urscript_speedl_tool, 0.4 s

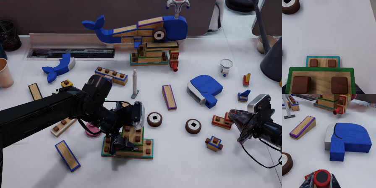R 306 633 449, -61 28 74, 77 -1 64, 17. L -7 628 360, 72 69 -5, -5 -2 -100, 63. Camera 707, 1 77 64, 100 -1 0

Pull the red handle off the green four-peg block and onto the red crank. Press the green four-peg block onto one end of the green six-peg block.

speedl(in_tool([0.000, 0.000, 0.000, 0.00, 0.00, 0.00]), a=5) # right
rq_move(251) # right
speedl(in_tool([-0.006, -0.002, 0.008, 0.00, 0.00, 0.00]), a=5) # left
rq_move(109) # left
